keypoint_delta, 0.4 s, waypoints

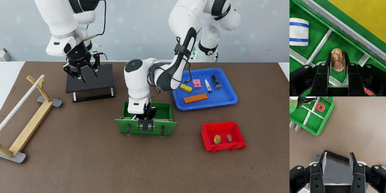R -216 575 524, 17 98 -7, -88 12 -46, 46. L 13 828 444, 14 97 -21, -84 1 -54, 24. Camera 847, 1 80 60, 100 -1 0

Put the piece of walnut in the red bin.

R500500500504499502496500498 L501499500518500513478500487
